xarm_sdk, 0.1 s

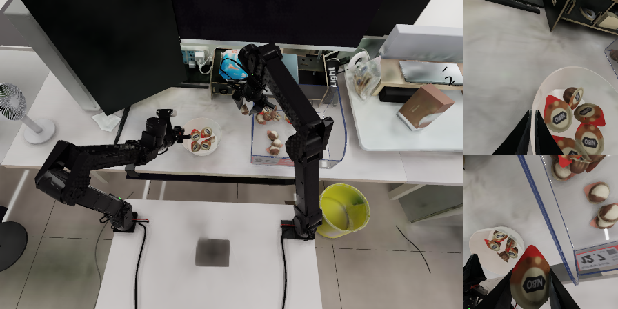R 359 -91 186, 2 17 -99, -41 -90 -16, 34. L 346 148 57, 73 -35 -59, -19 -93 32, 5. Camera -177 -49 890, 46 0 -89, 4 -100 2
right.set_servo_cartesian([358.6, -91.4, 185.8, -170.8, 3.0, -24.3])
right.set_gripper_position(327)
left.set_servo_cartesian([345.7, 147.7, 57.3, 151.2, -47.6, 10.8])
left.set_gripper_position(45)

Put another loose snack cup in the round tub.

right.set_servo_cartesian([365.1, -44.5, 171.4, -167.7, -0.5, -8.2])
right.set_gripper_position(112)
left.set_servo_cartesian([345.7, 147.6, 57.3, 151.2, -47.6, 10.8])
left.set_gripper_position(0)
